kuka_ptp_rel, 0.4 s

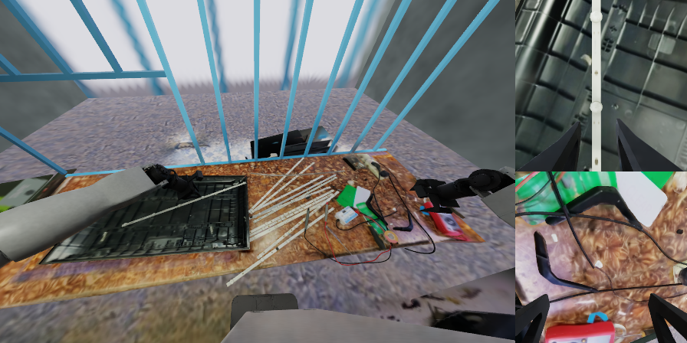R joints 31 -72 -27 94 12 1 71, 458 -644 165, 25 6 -97, 97 -8 25, 89. L joints 67 72 -90 -97 38 30 43, 558 342 103, 18 -39 -90, -92 -40 -1, 32. Torso joints -56. Base. Head 0 49. Camera 160 61 706, 66 -2 -75, -3 -100 1

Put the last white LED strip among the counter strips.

R: GRIP(89.2)
L: PTP_REL {A1 -0.23, A2 0.47, A3 -0.26, A4 0.39, A5 -0.22, A6 -0.63, A7 0.37}
L: GRIP(34.0)
